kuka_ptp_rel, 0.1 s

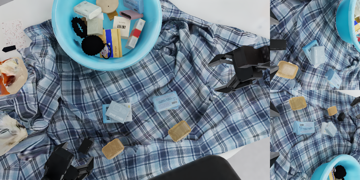R joints -12 -85 50 -113 -34 -2 38, 298 -253 126, 9 70 -71, 99 -13 0, 65. L joints 29 83 -28 -138 45 15 15, 228 177 87, 46 -51 -73, -74 -67 0, 75. Camera 153 36 1093, 19 -7 -98, -33 -94 0

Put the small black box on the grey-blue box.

R: PTP_REL {A1 0.23, A2 -1.30, A3 0.02, A4 0.60, A5 -0.87, A6 -1.38, A7 0.12}
R: GRIP(65.5)
L: PTP_REL {A1 0.07, A2 0.12, A3 -0.02, A4 -0.05, A5 0.08, A6 -0.05, A7 0.06}
L: GRIP(62.9)
